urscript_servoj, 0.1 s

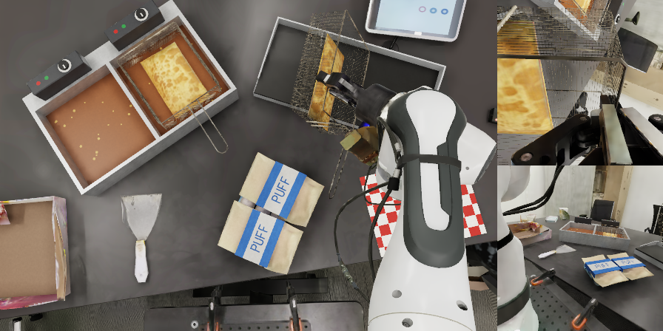R joints -41 27 21 -99 66 128 -39, 735 -122 327, 60 64 -48, 12 52 84, 5. Camera 451 -1 1072, 13 5 -99, 1 -100 -5
servoj([-0.7131, 0.4635, 0.3729, -1.7336, 1.1467, 2.2355, -0.6720])
rq_move(242)

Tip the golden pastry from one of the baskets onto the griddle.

servoj([-0.7536, 0.5292, 0.3697, -1.6593, 1.1755, 2.1559, -0.6688])
rq_move(254)
